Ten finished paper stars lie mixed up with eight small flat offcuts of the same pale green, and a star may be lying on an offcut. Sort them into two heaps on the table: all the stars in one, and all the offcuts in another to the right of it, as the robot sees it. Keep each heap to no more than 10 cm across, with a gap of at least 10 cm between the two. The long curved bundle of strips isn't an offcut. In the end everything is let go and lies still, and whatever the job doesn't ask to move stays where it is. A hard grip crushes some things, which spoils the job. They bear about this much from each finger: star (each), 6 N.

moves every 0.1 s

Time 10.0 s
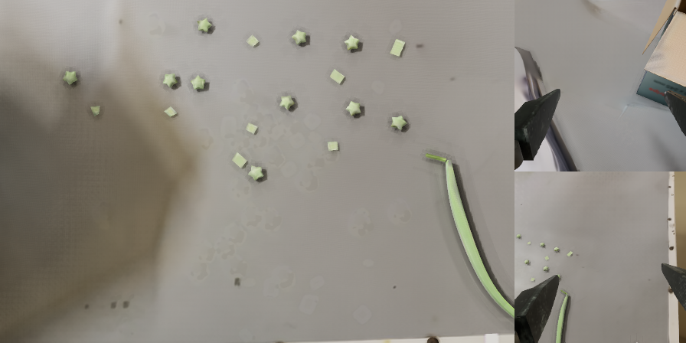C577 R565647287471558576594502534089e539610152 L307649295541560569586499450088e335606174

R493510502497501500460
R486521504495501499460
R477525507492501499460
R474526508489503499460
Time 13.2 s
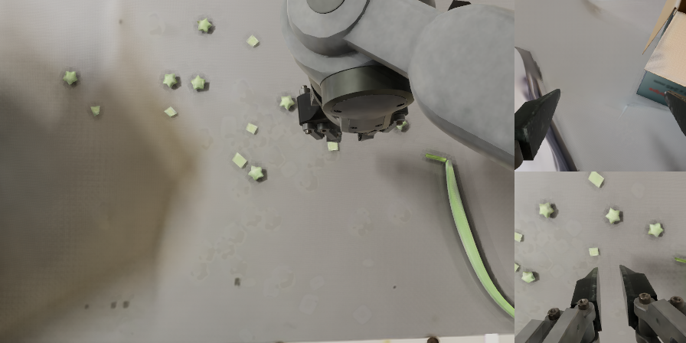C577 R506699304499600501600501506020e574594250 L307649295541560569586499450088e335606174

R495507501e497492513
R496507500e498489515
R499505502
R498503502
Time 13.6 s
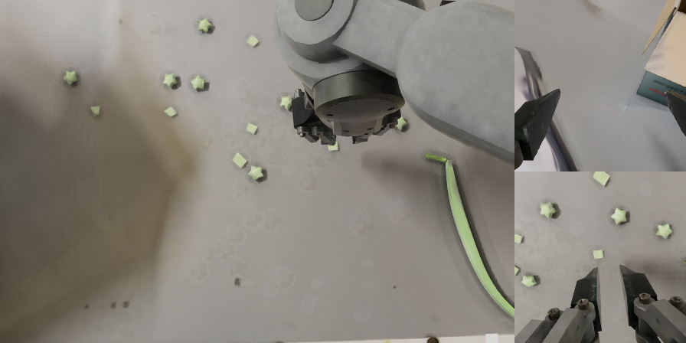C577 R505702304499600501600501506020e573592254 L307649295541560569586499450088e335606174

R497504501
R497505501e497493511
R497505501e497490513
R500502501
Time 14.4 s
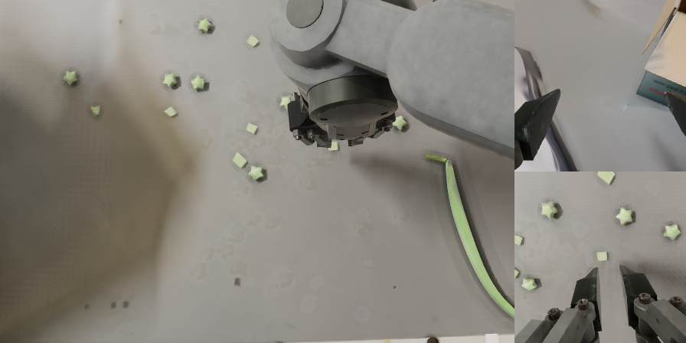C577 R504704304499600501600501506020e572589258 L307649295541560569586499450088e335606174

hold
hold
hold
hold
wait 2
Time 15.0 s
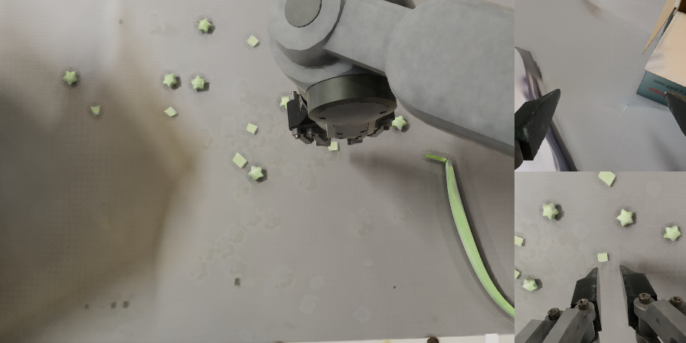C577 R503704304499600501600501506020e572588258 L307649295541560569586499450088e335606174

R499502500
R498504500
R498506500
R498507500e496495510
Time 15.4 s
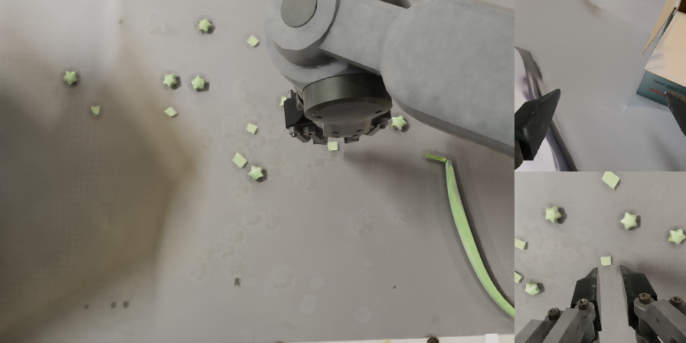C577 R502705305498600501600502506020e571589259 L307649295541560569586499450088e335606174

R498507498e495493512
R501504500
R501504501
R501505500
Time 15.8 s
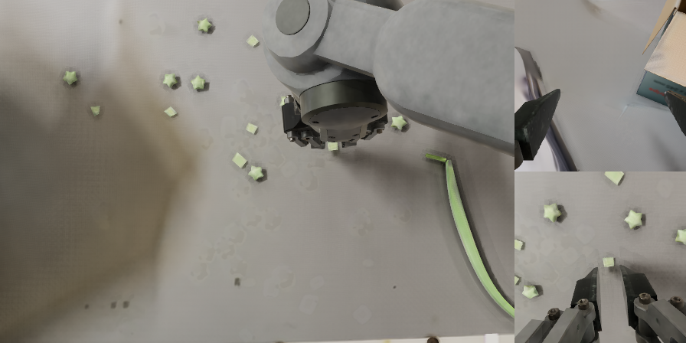C577 R502707305498600501600501506020e570587262 L307649295541560569586499450088e335606174

R500506500
R500507499e496495509
R500506498e496492510
R503503500
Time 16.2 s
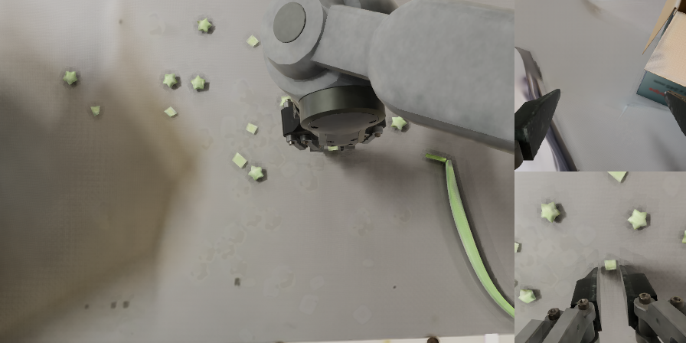C577 R502709304498600501600502506020e568586264 L307649295541560569586499450088e335606174

R502502501
R501502500
R500502500
R500503500e496494508
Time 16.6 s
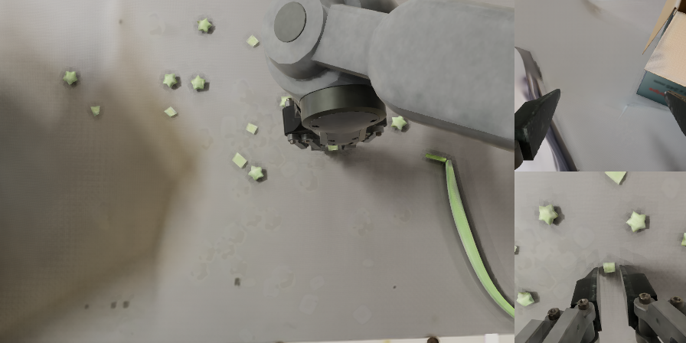C577 R502710304498600501600502506020e568586265 L307649295541560569586499450088e335606174

R500503499e496492510
R502503500
R500500500
hold
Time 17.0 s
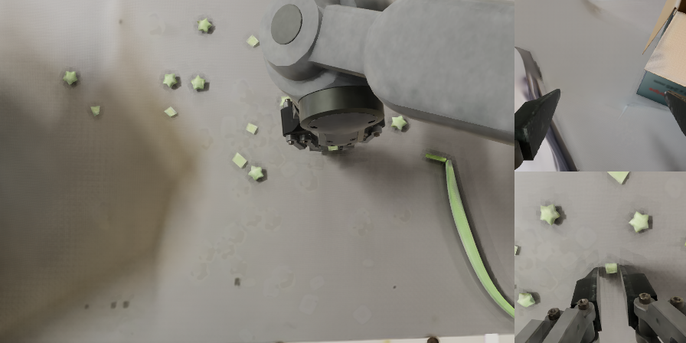C577 R502710305498600501600502506020e567584267 L307649295541560569586499450088e335606174

R501500499
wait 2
R501501499
R501503499
R501503499499500500489
R501502500500500500489
R500502500500500500492
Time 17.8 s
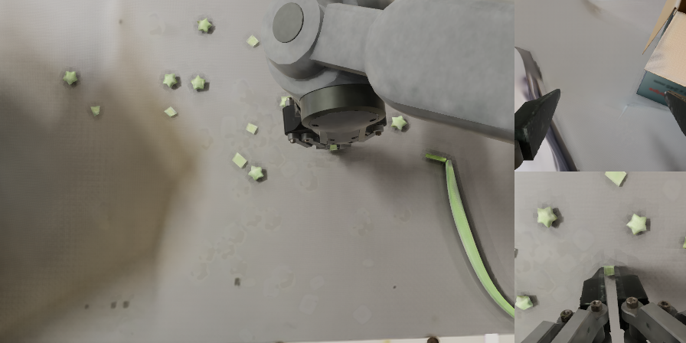C577 R502711305499600501600501506009e567584267 L307649295541560569586499450088e335606174

R499501498
R499501498
R499501498
hold
R499496499
R499492499
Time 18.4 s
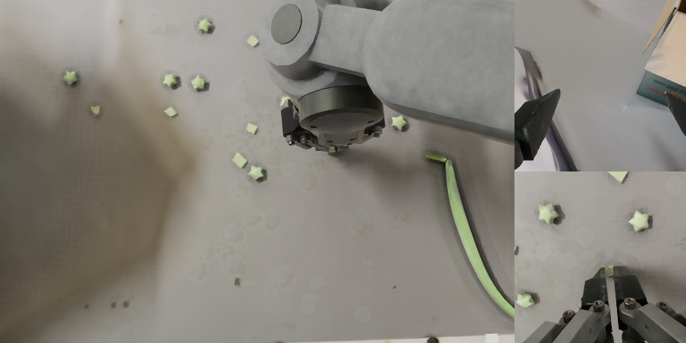C577 R502711304498600501600501506009e567584267 L307649295541560569586499450088e335606174

R500485500e502487503
R502479503e504483502
R503485505
R502494504
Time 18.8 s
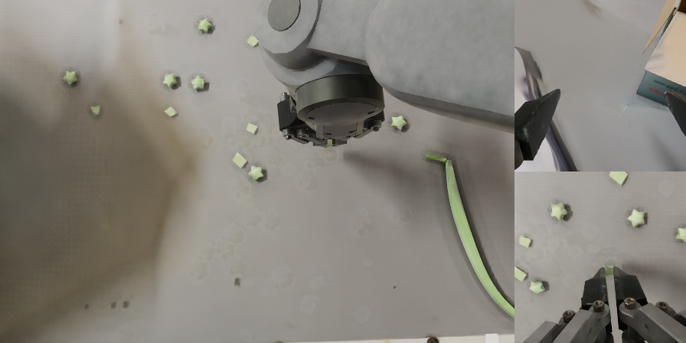C577 R501705304498600501600502506009e568579267 L307649295541560569586499450088e335606174

R502499501
R502499501
R502499501
R502499501
R502499501
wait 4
R505496509500504500500
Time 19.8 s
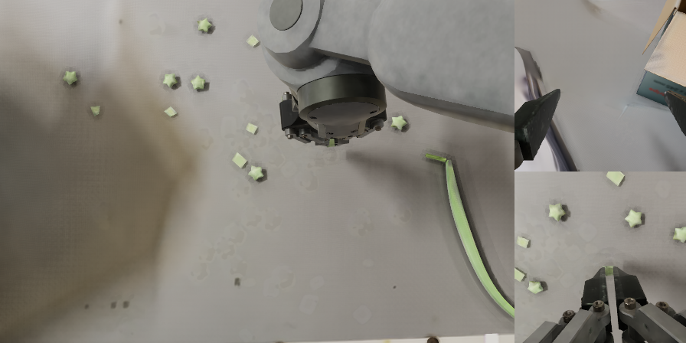C577 R502705304498600500600502505009e568579267 L307649295541560569586499450088e335606174

R509493517500508500500
R515493529501511499500
R517495534501514499500
R516499533501513500500
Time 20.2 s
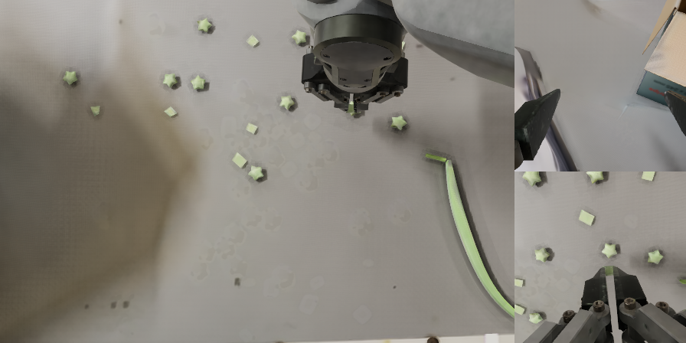C577 R508703314499600500599501489009e568578268 L307649295541560569586499450088e335606174

R513502528501511500500
R506502516501506500500
R504504513500505500500
R504507513500506500500
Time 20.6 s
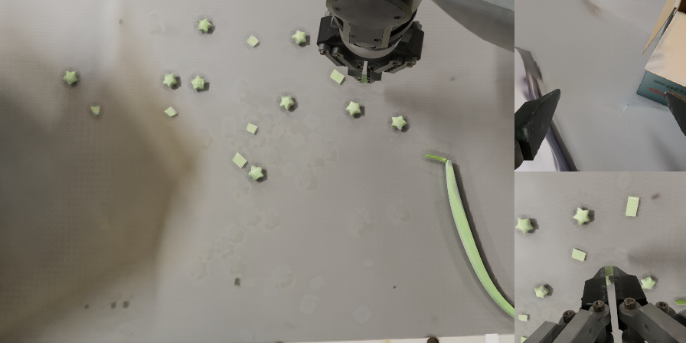C577 R511704322500600501598501479009e567579269 L307649295541560569586499450088e335606174

R504505511500505500500
R502506507500504501500
R502507507500504501500
R501507505500503500500
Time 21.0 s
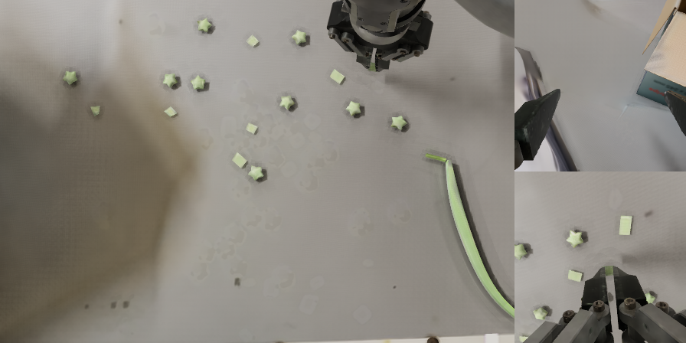C577 R513706325500600501596501473009e566580270 L307649295541560569586499450088e335606174

R499506504
R498506503
R500507503500501501500
R499505502
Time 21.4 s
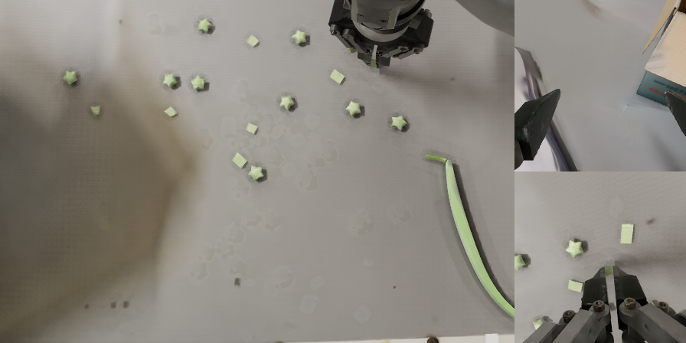C577 R514708326499600501596501472009e564581271 L307649295541560569586499450088e335606174

R499505501500501500508
R498506501500500500508
R498506501500500500506
R498504501
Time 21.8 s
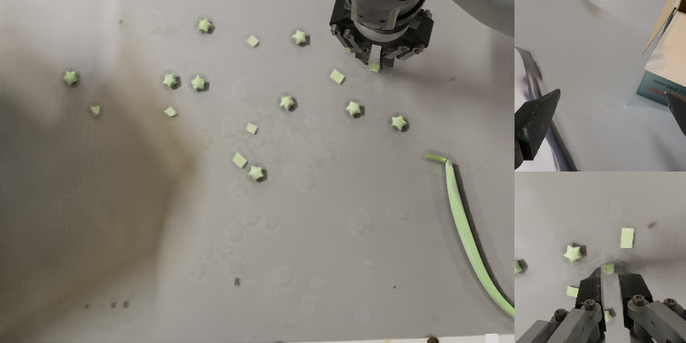C577 R514709327500600501596500471015e564582271 L307649295541560569586499450088e335606174

R498502500
R498501500
R498501500
R498501500
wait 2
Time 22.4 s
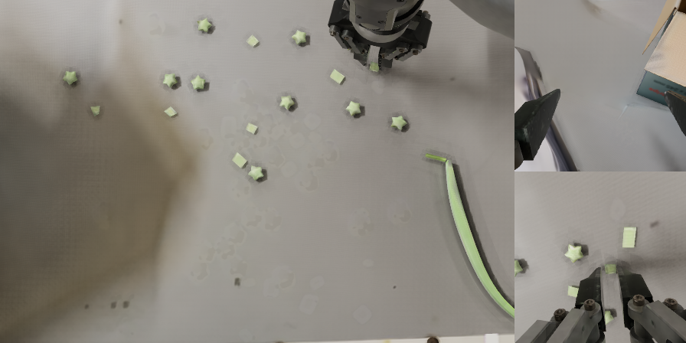C577 R514710327500600501596501472015e564582272 L307649295541560569586499450088e335606174

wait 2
R500497500
R500493500
R497489504500499500509
R495485510500498500509
R493488512501498501507
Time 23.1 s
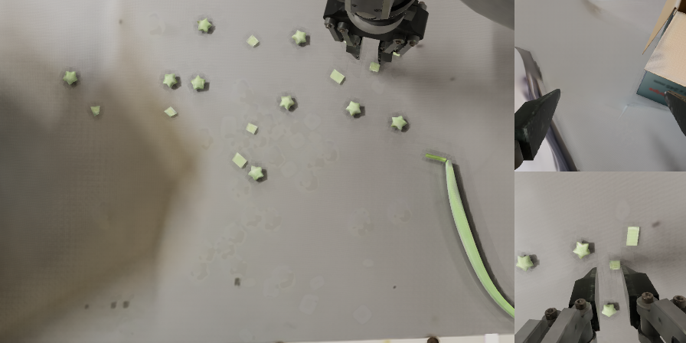C577 R512706328499600501596501473023e563581272 L307649295541560569586499450088e335606174

R492493511
R495497507
R495498507500499500500
R496498506
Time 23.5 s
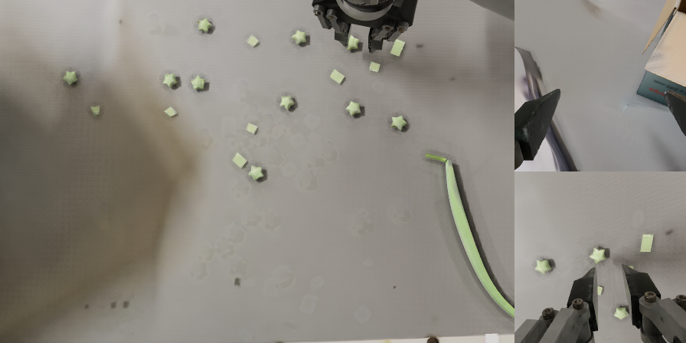C577 R510705330499600501597502474024e562581274 L307649295541560569586499450088e335606174

R496498506
R498498504
R498499504
R498501505
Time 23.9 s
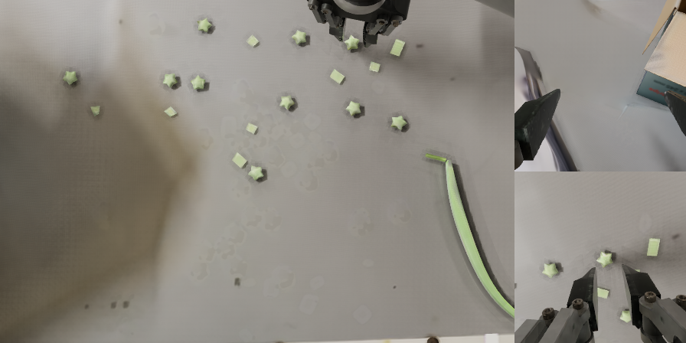C577 R509705332499600501597502474024e561581275 L307649295541560569586499450088e335606174

R498501504
R499500502
hold
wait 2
R499504499499499500500
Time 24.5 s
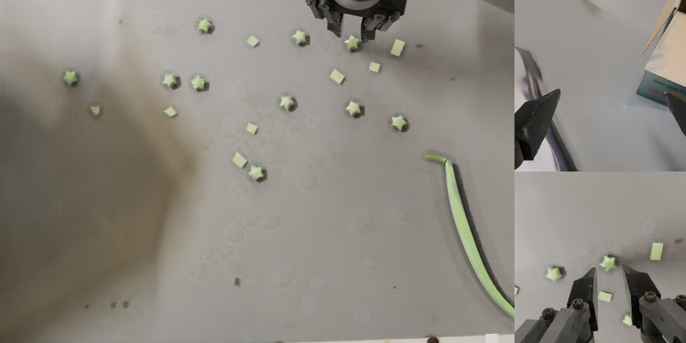C577 R508705333499600501597501474024e560581276 L307649295541560569586499450088e335606174

R499508499
R500509499
R501510499
R501508500
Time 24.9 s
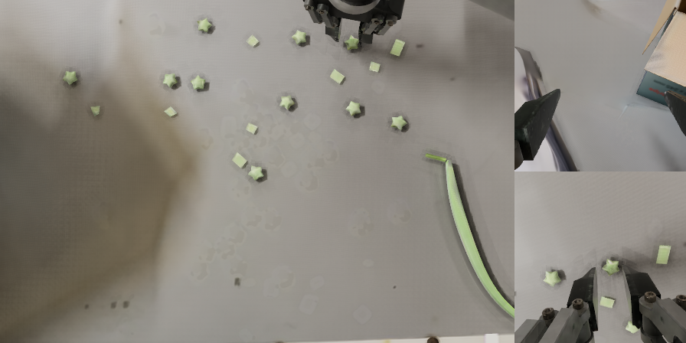C577 R508709333499600501597502475024e558583276 L307649295541560569586499450088e335606174

R501506499
R501503500500500499495
R501501500500500499495
R501500500500500500495
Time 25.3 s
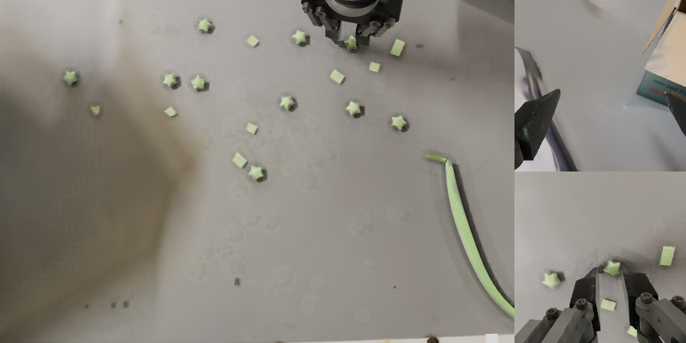C577 R507710333499600501597501475021e558584277 L307649295541560569586499450088e335606174

R502500500500500500495
R502500500501500500495
hold
hold
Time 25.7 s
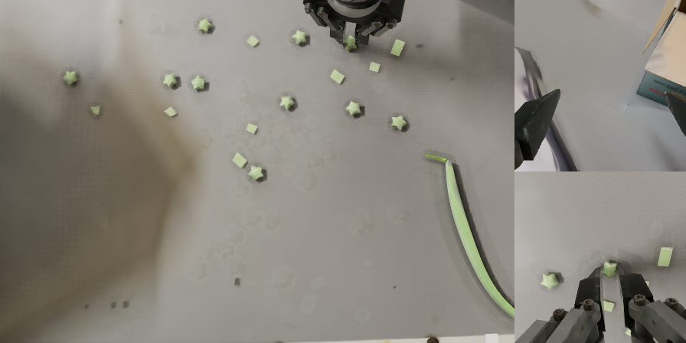C577 R508710333499600501597501475016e558583276 L307649295541560569586499450088e335606174

hold
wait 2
R500497500
R500493500
R500487501
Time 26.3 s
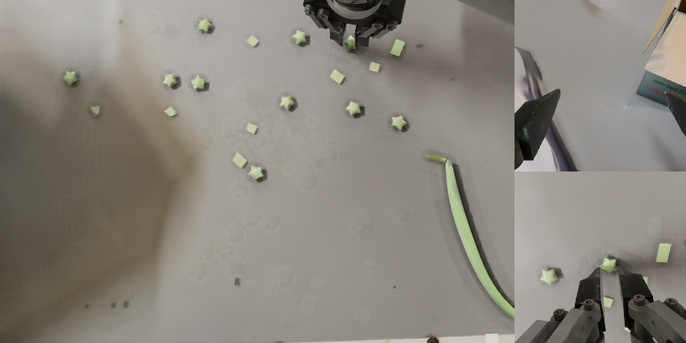C577 R508709332499600501597501476016e559583276 L307649295541560569586499450088e335606174

R500481502
R499486503
R499494503
hold
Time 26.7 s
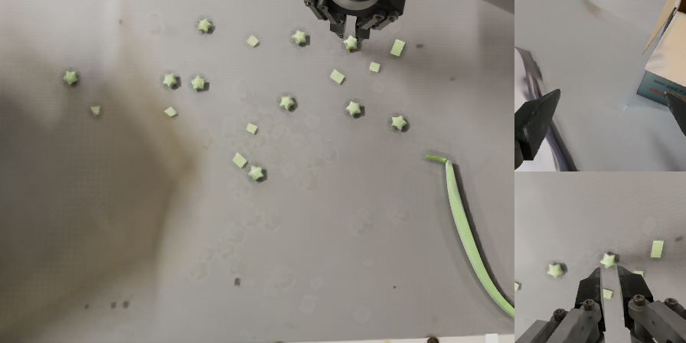C577 R508705333499600501597501475016e560581276 L307649295541560569586499450088e335606174

hold
R500501500500500500510
R500504500500500500510
R500504500500500500507
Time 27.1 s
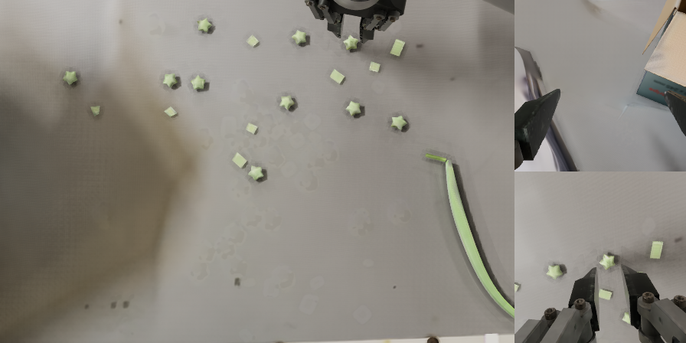C577 R508705333499600501597501475023e560581276 L307649295541560569586499450088e335606174

R500505500
R498507500
R498507500
R499507499
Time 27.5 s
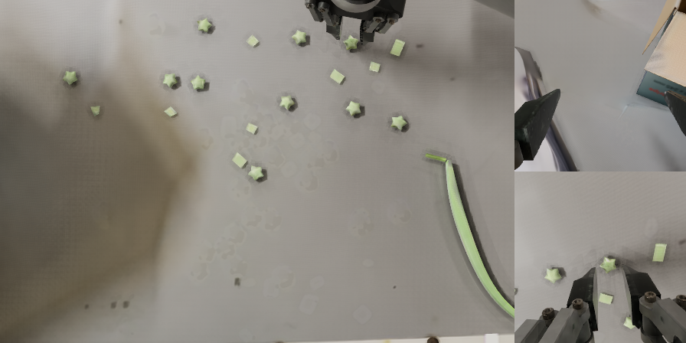C577 R508707333499600501597502475024e559582276 L307649295541560569586499450088e335606174

R500507499
R499508499
R499506499
R499505499
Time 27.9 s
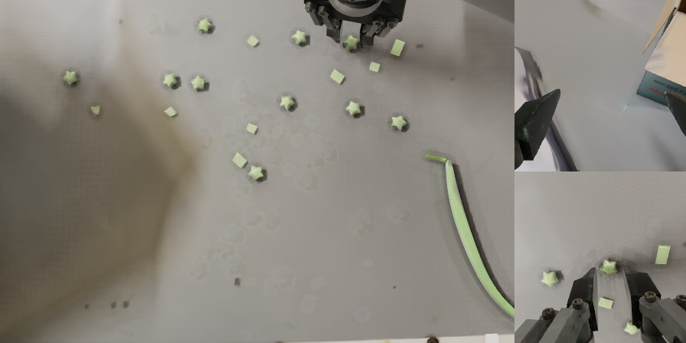C577 R508709333499600501597502475024e559583276 L307649295541560569586499450088e335606174

R499504500
R499504500
R499504500
R499504499
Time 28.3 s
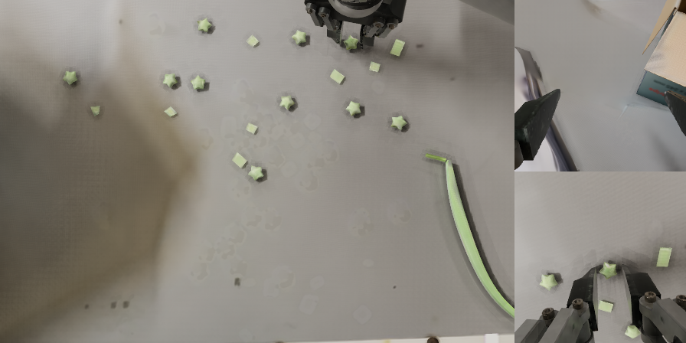C577 R508710333499600501597501475024e558584276 L307649295541560569586499450088e335606174

R499504499
R500500500
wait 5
R500500500500500500495
R500500500500500500495
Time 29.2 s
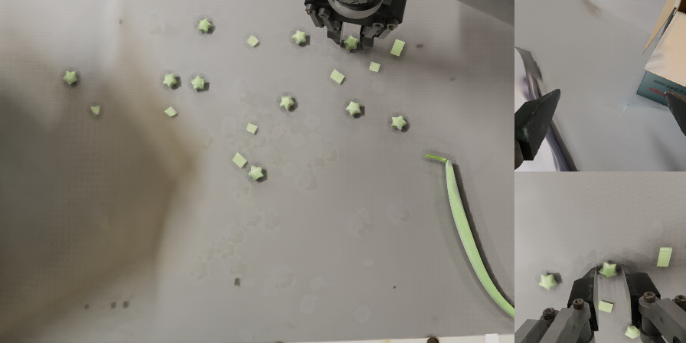C577 R508710333499600501597501475022e558584276 L307649295541560569586499450088e335606174

R500500500500500500495
R500500500500500500495
R500500500500500500495
R500500500500500500495
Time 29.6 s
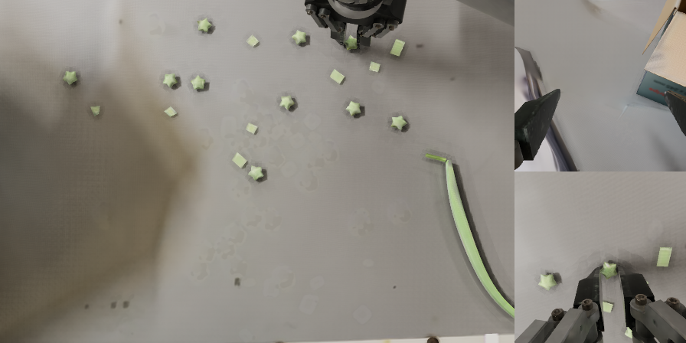C577 R508710333499600501597501475016e558584276 L307649295541560569586499450088e335606174

hold
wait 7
R500497500
R500493500
R500486500
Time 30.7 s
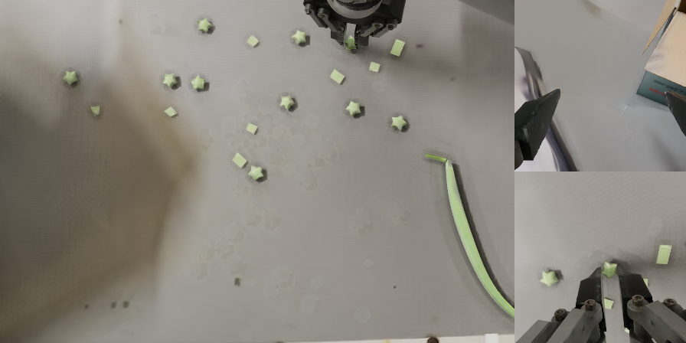C577 R508709332499600501597501475015e559583276 L307649295541560569586499450088e335606174

R501481501
R500486502
R500494502
hold
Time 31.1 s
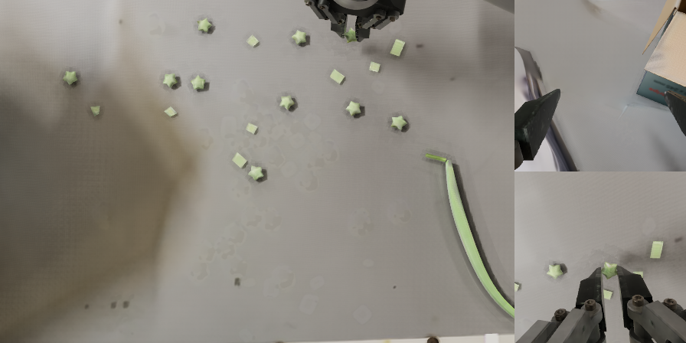C577 R508705333499600501597501475015e560581276 L307649295541560569586499450088e335606174

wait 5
R490499500500501500500
R480498499
R467499500500501500500
R461499499
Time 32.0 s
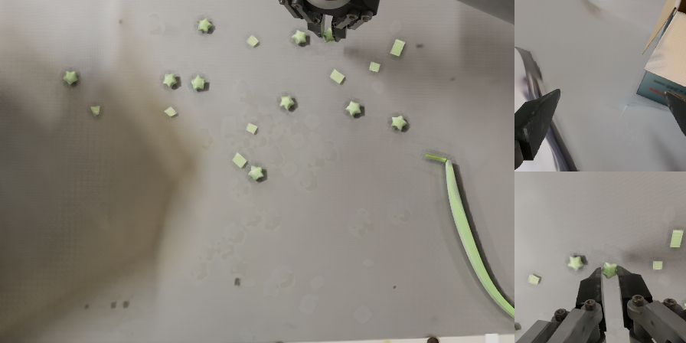C577 R500704333500600501596501473015e557582278 L307649295541560569586499450088e335606174

R466500499e486518505
R468502498500500500500e487522502
R463503496
R464502497499501501500
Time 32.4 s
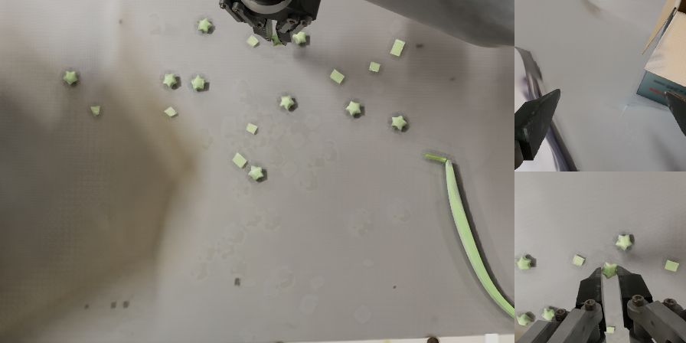C577 R489704332500600501596500472015e551588280 L307649295541560569586499450088e335606174

R466502498e482520504
R467504499500501500500e481524502
R465505497
R470505497500501501500
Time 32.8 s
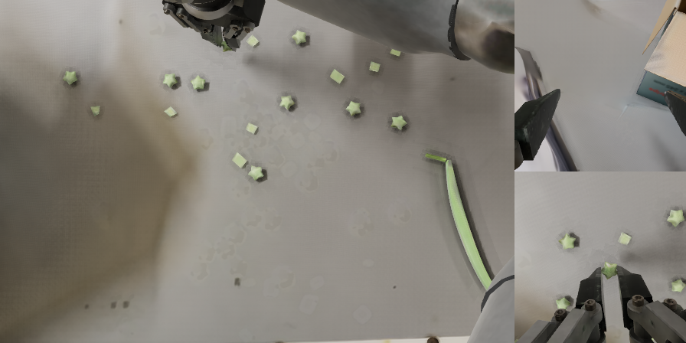C577 R475704331500600501596501471015e543595282 L307649295541560569586499450088e335606174

R484503499
R486504498e491514498
R486505498e489515498
R485504496
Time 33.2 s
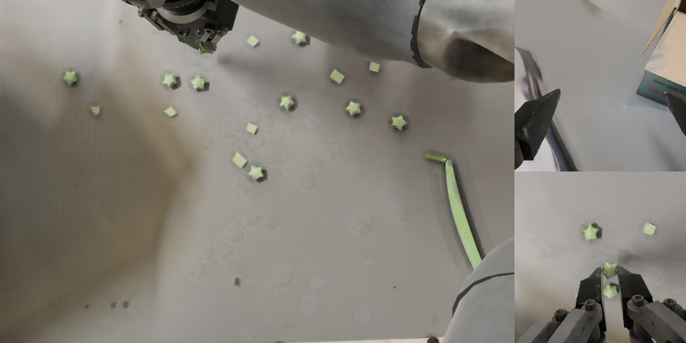C577 R469705331499600501596501471015e539598282 L307649295541560569586499450088e335606174

R489504498
R492505500500501500500
R492505499
R495506499
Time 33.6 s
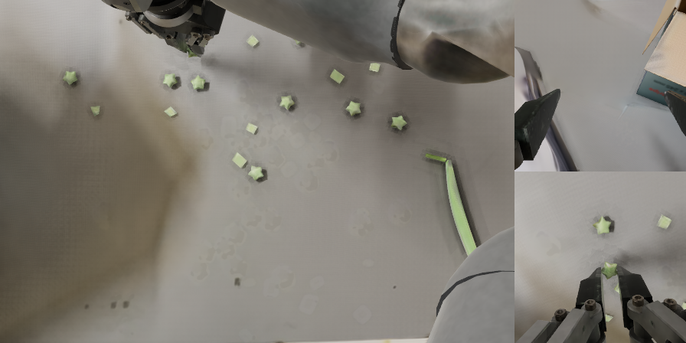C577 R466706331499600501595501470015e537600283 L307649295541560569586499450088e335606174

R496507499e495509497
R497508499e495510496
R497508497499501500505
R498508498500501500505
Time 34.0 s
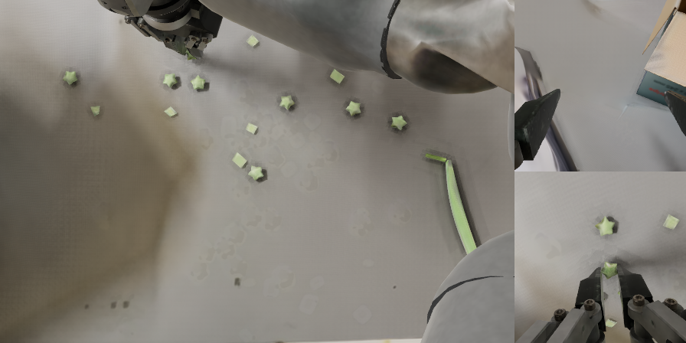C577 R466709331499600501595501470016e536602282 L307649295541560569586499450088e335606174

R498505499
R498503498
R498502499
R498502499
R498502499
R499502499
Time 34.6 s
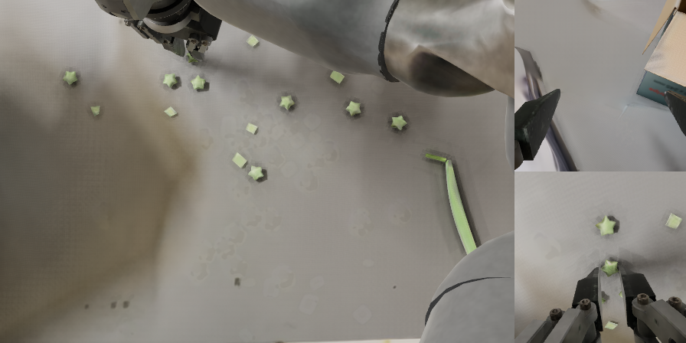C577 R465709331499600501595501469018e536603282 L307649295541560569586499450088e335606174

hold
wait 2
R499494499500501500500
R499488499500502500500
R496486492500510500500
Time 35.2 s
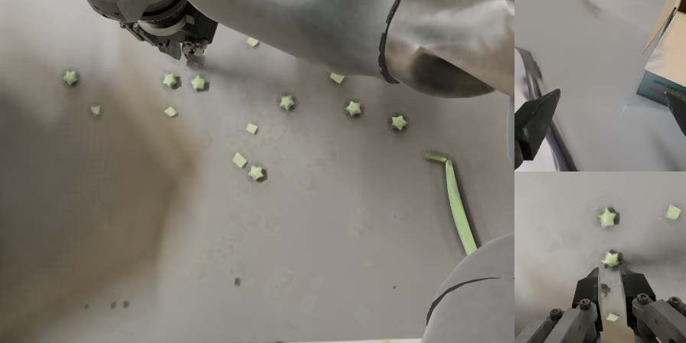C577 R465707329500600501594501465018e536603282 L307649295541560569586499450088e335606174

R495487488500518500500
R492492482500518500500
R492496480500517500500
R495498486499510501500
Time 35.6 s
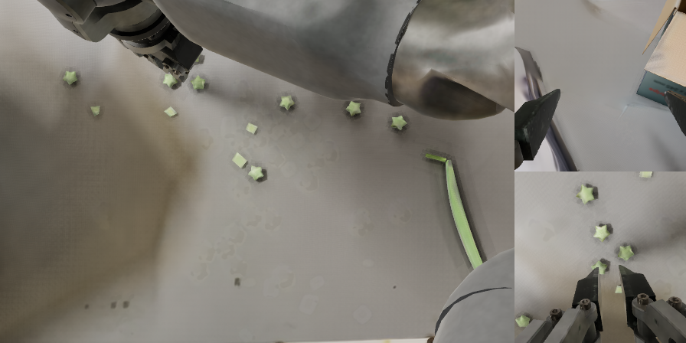C577 R462704324500600502582501443018e537605279 L307649295541560569586499450088e335606174

R496500488499508501500e502509493
R498500490500510500500
R496500489499507500500
R498500492499506500500
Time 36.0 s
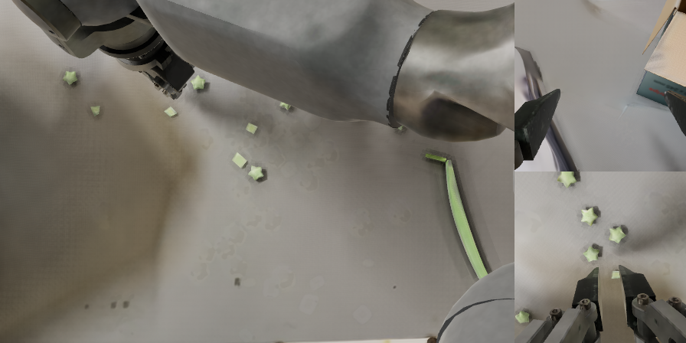C577 R461705320500600501575501434018e538608277 L307649295541560569586499450088e335606174

R498500493500507500500
R497501492500506500500
R499500495
R499500496499502500500
